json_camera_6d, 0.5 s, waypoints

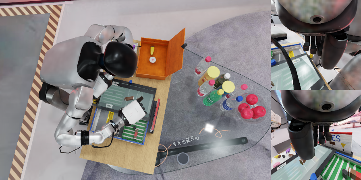R -6 70 1173, -1 -20 98, 80 -59 -11, 30, tips 6 91 209, -10 169 199, -14 78 131, -32 79 122, -52 87 115. L -210 -16 1208, -32 -22 92, 82 -55 15, 28, tips -57 -96 195, -71 -170 185, -50 -79 119, -66 -79 108, -83 -83 96. Camera 1457, 0 -27 -96
{"right": {"position": [-0.006, 0.070, 1.173], "rotation": [-0.602, -0.781, -0.165, 0.798, -0.592, -0.111], "gripper": 0.030, "thumb": [0.006, 0.091, 0.209], "index": [-0.010, 0.169, 0.199], "middle": [-0.014, 0.078, 0.131], "ring": [-0.032, 0.079, 0.122], "little": [-0.052, 0.087, 0.115]}, "left": {"position": [-0.210, -0.016, 1.208], "rotation": [-0.478, -0.804, -0.355, 0.818, -0.554, 0.154], "gripper": 0.028, "thumb": [-0.057, -0.096, 0.195], "index": [-0.071, -0.170, 0.185], "middle": [-0.050, -0.079, 0.119], "ring": [-0.066, -0.079, 0.108], "little": [-0.083, -0.083, 0.096]}}

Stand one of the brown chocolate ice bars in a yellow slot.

{"right": {"position": [-0.011, 0.019, 1.180], "rotation": [-0.923, -0.351, -0.159, 0.347, -0.936, 0.051], "gripper": 0.029, "thumb": [0.006, 0.091, 0.209], "index": [-0.010, 0.169, 0.199], "middle": [-0.014, 0.078, 0.131], "ring": [-0.032, 0.079, 0.122], "little": [-0.051, 0.087, 0.115]}, "left": {"position": [-0.210, -0.016, 1.208], "rotation": [-0.477, -0.804, -0.355, 0.818, -0.554, 0.154], "gripper": 0.036, "thumb": [-0.058, -0.097, 0.195], "index": [-0.070, -0.170, 0.185], "middle": [-0.050, -0.079, 0.119], "ring": [-0.066, -0.079, 0.108], "little": [-0.083, -0.083, 0.096]}}
